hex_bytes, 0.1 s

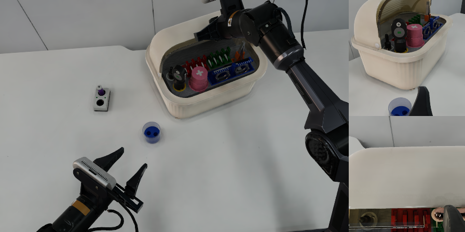R 107 598 547, -26 75 61, 92 -1 40, 17. L -97 646 202, 55 23 80, 82 1 -57, 58. Camera 896, 0 90 44, 100 0 0

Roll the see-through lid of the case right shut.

7FB7FF802800800800D6480680080C800800800677
